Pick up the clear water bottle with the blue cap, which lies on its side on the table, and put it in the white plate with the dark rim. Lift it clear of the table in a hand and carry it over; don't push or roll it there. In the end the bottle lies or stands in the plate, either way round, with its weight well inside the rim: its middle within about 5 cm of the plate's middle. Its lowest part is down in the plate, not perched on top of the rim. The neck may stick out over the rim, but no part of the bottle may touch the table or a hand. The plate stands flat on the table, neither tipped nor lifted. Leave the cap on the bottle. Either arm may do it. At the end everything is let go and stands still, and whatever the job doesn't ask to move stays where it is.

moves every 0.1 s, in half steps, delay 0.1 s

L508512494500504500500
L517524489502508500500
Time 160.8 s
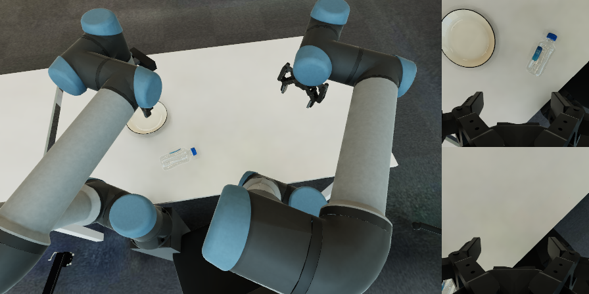C563 R557664374499600497577499436085 L433666368499600494575497434085

L535560474502520500500
L554590461504530498500
L571630447504540498500
L581658438506548498500
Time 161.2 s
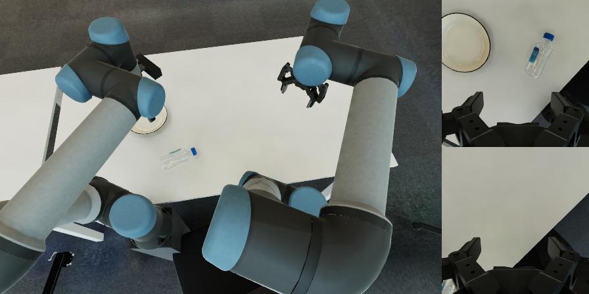C563 R557664374499600497577499436085 L438673365499600495569497428085

L583682436506552498500
L581696436506554498500
L567696445506550498500
L554692455504544498500
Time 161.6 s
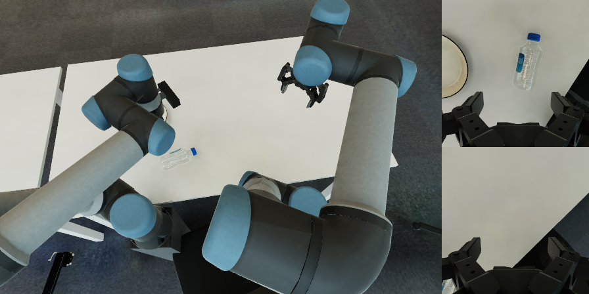C563 R557664374499600497577499436085 L448694358500600498552499415085

L534660466504534500500
L519630477502524500500
L509588484500514500500
L502556490500508500500
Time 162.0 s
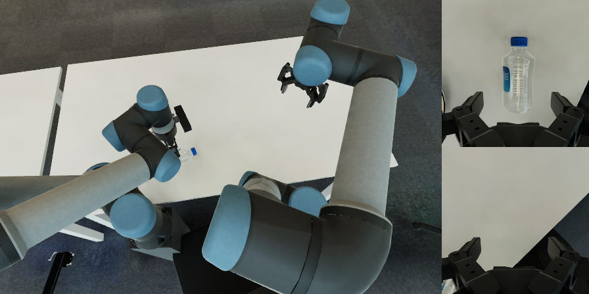C563 R557664374499600497577499436085 L453711355500600500541500409085

L498532492
L496518494
L496512494
L496508494
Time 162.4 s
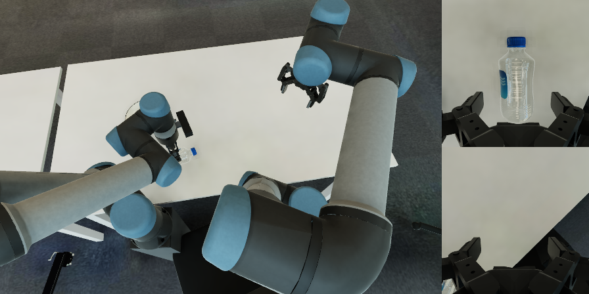C563 R557664374499600497577499436085 L453715355501600501539500408085

L498506496
L498504496
hold
hold
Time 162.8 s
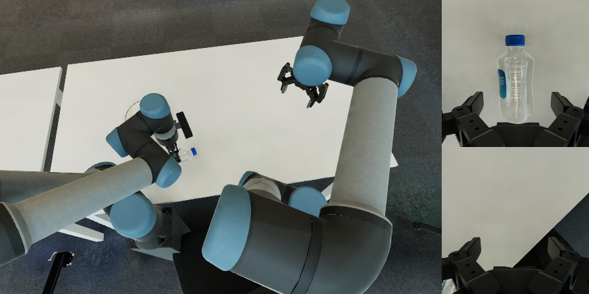C563 R557664374499600497577499436085 L453716354500600500539500408085

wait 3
L498510500
L496520500500498502500
L496548500
L494572500500496502500
L496590500
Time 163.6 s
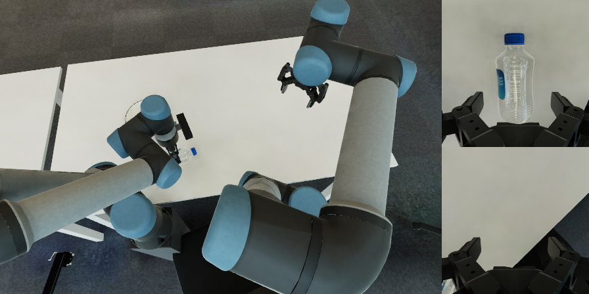C563 R557664374499600497577499436085 L452720354500600500539500408085

L496600500
L496590500
L496574500
L496558500
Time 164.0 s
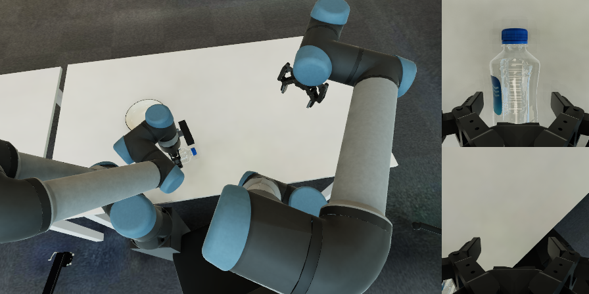C563 R557664374499600497577499436085 L452730354500600500540500408085

L498544500
L498530500502498500460
L498518502502498500460
L498510502500498500460
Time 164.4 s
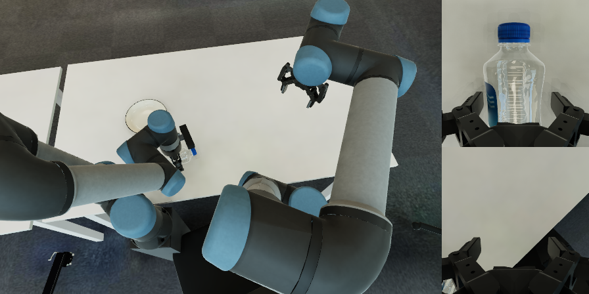C563 R557664374499600497577499436085 L452736354500600500540500408084

L498506502
L500502502500500500460
L500502502500500500460
L500500502502500500460
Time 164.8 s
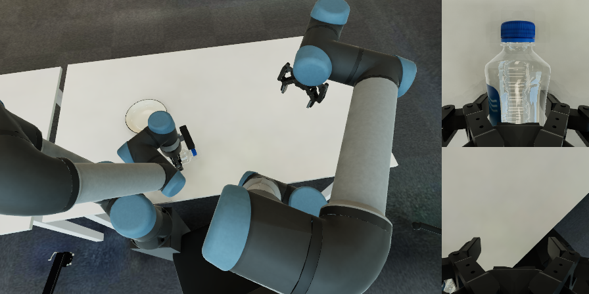C563 R557664374499600497577499436085 L452737354499600500540500408058

L500500502502500500460
L500500502500500500460
L500500500500500500460
L500500500500500500460
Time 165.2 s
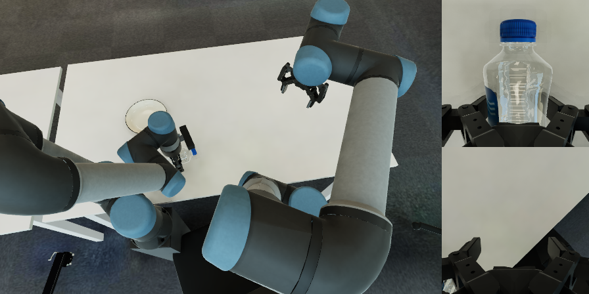C563 R557664374499600497577499436085 L452737354499600500540500408055

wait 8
L500486500
L500474500
L500442502
L500412504
L483386529
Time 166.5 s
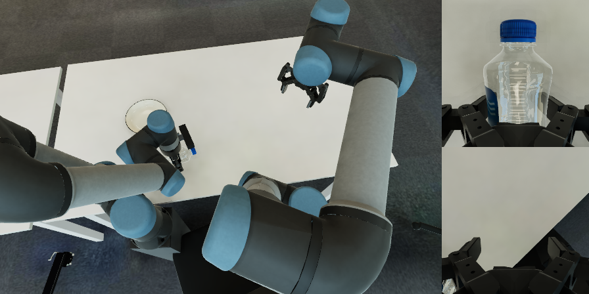C563 R557664374499600497577499436085 L452733354499600500540500409055

L463370552
L436390589
L414416616
L397446639
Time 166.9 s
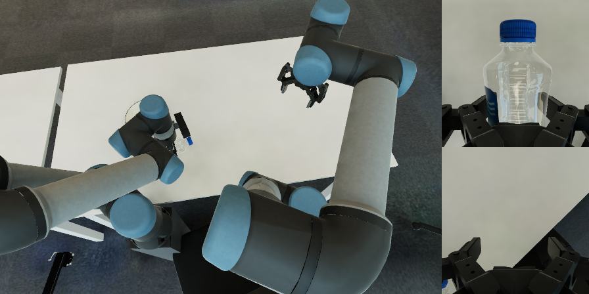C563 R557664374499600497577499436085 L447719361499600500540500409055

L387470653
L380486658
L378494662
L376502664
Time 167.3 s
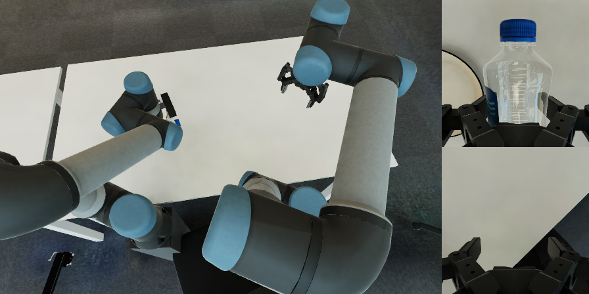C563 R557664374499600497577499436085 L436715376499600500540500409055

L376506664
L389522649
L402536633
L427546597
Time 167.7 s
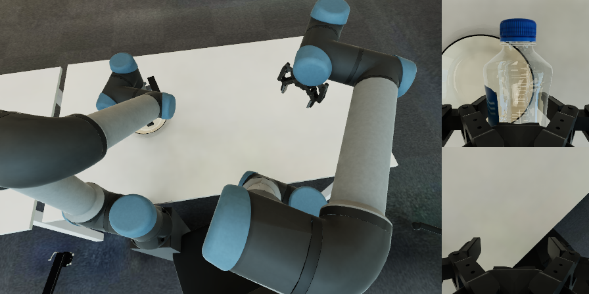C563 R557664374499600497577499436085 L422716395499600500540500409055

L449550568
L470540541
L483528523
L491516512
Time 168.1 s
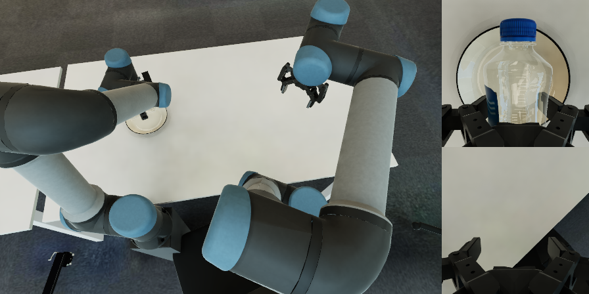C563 R557664374499600497577499436085 L415722405499600500540500409055

L496508508
L496504504
L498502504
hold
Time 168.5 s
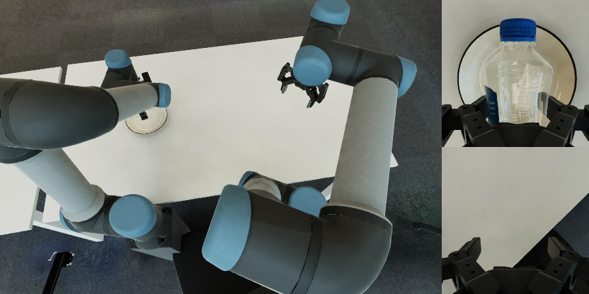C563 R557664374499600497577499436085 L414723406499600500540500409055

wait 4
L502510496500500498490
L502522492
L502544492
L502564492
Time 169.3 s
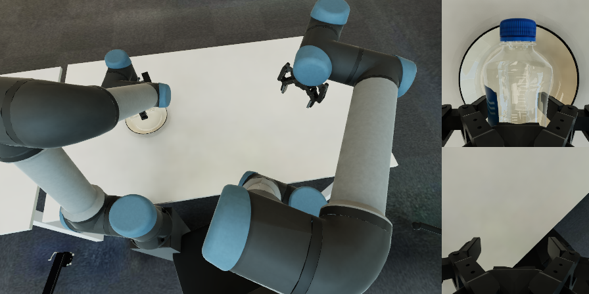C563 R557664374499600497577499436085 L414724406500600500540500408055

L502564492
L502558492
L500548492
L500540494
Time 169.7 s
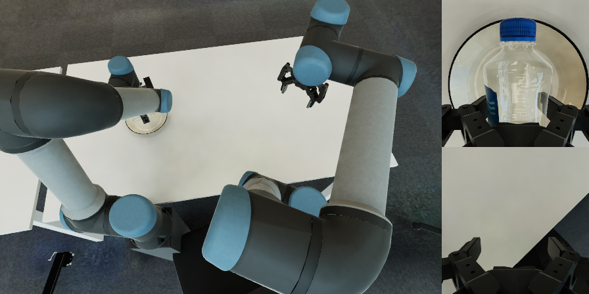C563 R557664374499600497577499436085 L414730406500600501540501408055

L500530494
L502520494
L502512494
L502508494
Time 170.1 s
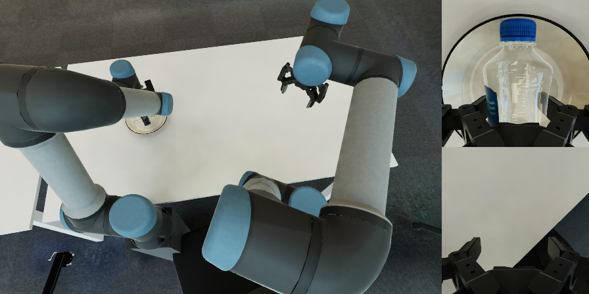C563 R557664374499600497577499436085 L414734406500600501540501408055

L502506494
L502506494
L502504494
L500504496
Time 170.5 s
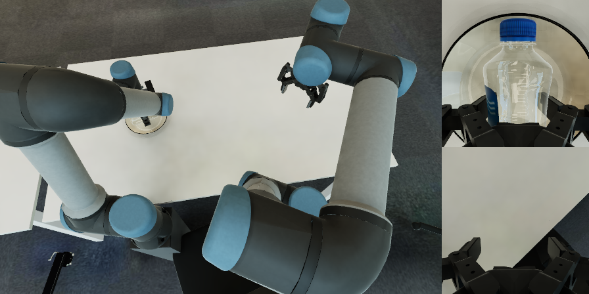C563 R557664374499600497577499436085 L414734405500600500540500408055

L500502496
hold
hold
hold
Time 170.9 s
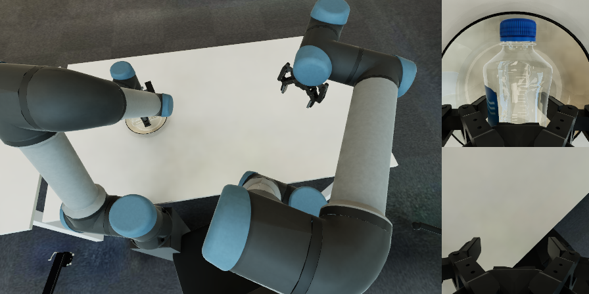C563 R557664374499600497577499436085 L414735405500600500540500408055

hold
hold
L500498502500500498530
L500498502500500498530
L500498502500500500530
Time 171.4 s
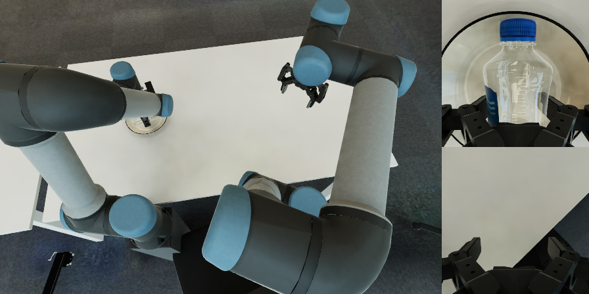C563 R557664374499600497577499436085 L414735405500600500540500408055

L500498502500500500530
L500498502500500500522
L500498502500500500508
hold
